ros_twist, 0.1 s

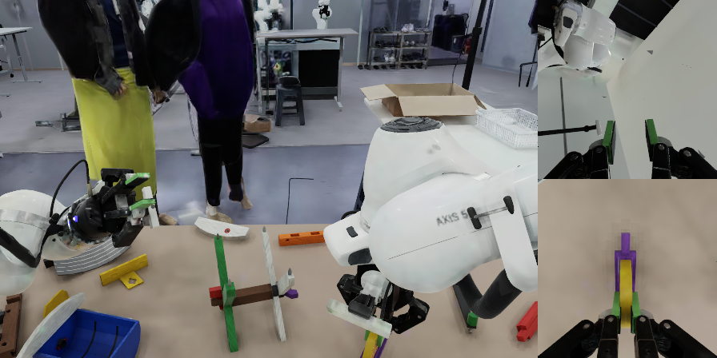R 366 -172 79, 2 1 -100, 50 86 2, 13. L 454 188 285, -35 -76 55, 60 26 75, 36. Camera -90 -28 567, 90 3 -44, 3 -100 -2

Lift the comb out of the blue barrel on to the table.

right_twist: {linear: {x: 0.000, y: -0.002, z: -0.027}, angular: {x: 0.00, y: 0.00, z: 0.00}}
right_gripper: {position: 0.000}
left_twist: {linear: {x: 0.000, y: 0.000, z: 0.000}, angular: {x: 0.00, y: 0.00, z: 0.00}}
left_gripper: {position: 0.035}
